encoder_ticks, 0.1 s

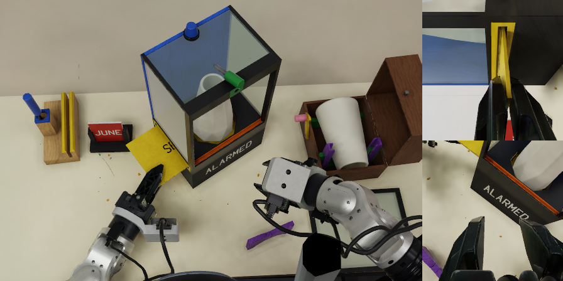R joints -28 -75 9 -37 45 41 31, 284 -109 143, 51 59 -62, 86 -38 34, 31. L joints -18 46 -41 -15 51 15 13, 323 62 79, 86 -52 0, 0 0 -100, 3. Camera -9 2 875, 44 -4 -90, -5 -100 1
1728,1198,2152,1629,2562,2512,2398,31,1846,2568,1581,1873,2623,2215,2194,3

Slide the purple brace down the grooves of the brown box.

1618,1155,2249,1638,2505,2558,2485,30,1878,2620,1604,1860,2595,2181,2225,0
